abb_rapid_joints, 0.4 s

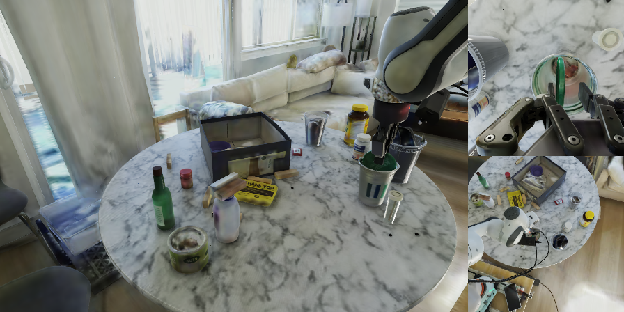R joints -16 -5 -8 -150 -16 149 -22, 408 -195 145, 3 -15 -99, -20 97 -16, 38. Camera 121 506 497, 70 -54 -46, -62 -79 -2
MoveAbsJ [-15.8,-4.9,-8.0,-149.9,-16.1,149.3,-22.3], vmax, fine, tool0;
g_MoveTo 37.9;

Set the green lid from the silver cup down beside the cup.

MoveAbsJ [-15.7,-4.3,-8.7,-149.0,-13.1,148.7,-26.4], vmax, fine, tool0;
g_MoveTo 32.0;
